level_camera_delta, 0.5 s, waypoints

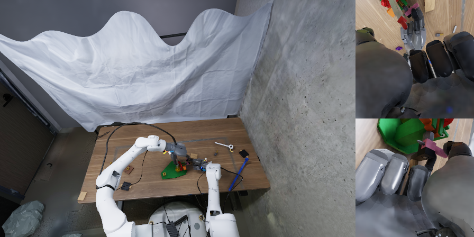R 41 1212 626, -98 17 4, -18 -93 -34, 18, tips -67 -151 218, -66 -177 218, -31 -144 124, -10 -148 121, 4 -150 111. L -10 1061 554, -1 100 7, 90 -2 43, 76, tips -63 119 229, -62 209 230, -23 143 133, -4 147 129, 11 154 118. Camera 1311, -2 75 67, 100 3 0

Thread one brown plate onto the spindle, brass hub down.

R544492499500500500502t500499500i500501500m500500500r500500500l500500500 L428427492500471499504t500499500i499501500m500500500l500500500
